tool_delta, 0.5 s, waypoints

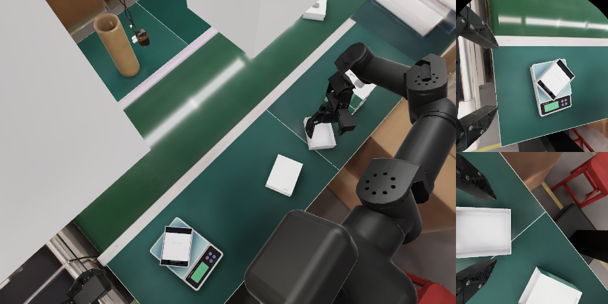R 364 1039 437, 3 94 -34, -100 0 -10, 108. L -317 915 -78, 28 93 25, 65 0 -76, 108. Camera 1075, 0 94 34, 100 0 0

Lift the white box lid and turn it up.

R501499530500500500495 L500500500500500500501
